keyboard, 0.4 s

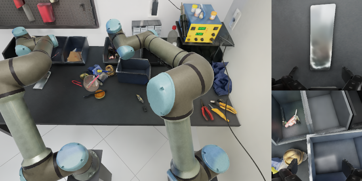R -102 736 780, 3 95 31, 97 4 -23, 88. L -691 866 813, -1 100 0, -99 -1 13, 87. Camera 928, 0 82 57, 100 1 0

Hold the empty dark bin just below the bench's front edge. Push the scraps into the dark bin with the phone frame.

R> a15 f20 w9 q4 l1
